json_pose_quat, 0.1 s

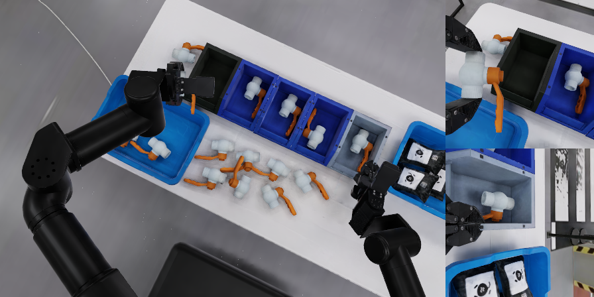R 593 -172 65, 71 1 -71, 1 -100 0, 3. L 544 429 145, 35 5 -93, -86 -37 -35, 73. Camera 210 125 1410, 17 8 -98, 45 -89 0
{"right": {"position": [0.593, -0.172, 0.065], "rotation": [0.004, -0.924, -0.006, -0.382], "gripper": 0.003}, "left": {"position": [0.544, 0.429, 0.145], "rotation": [0.120, -0.816, 0.549, -0.136], "gripper": 0.073}}

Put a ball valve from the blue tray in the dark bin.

{"right": {"rotation": [0.003, -0.924, -0.006, -0.382], "gripper": 0.000}, "left": {"position": [0.575, 0.416, 0.137], "rotation": [0.132, -0.792, 0.575, -0.154], "gripper": 0.032}}
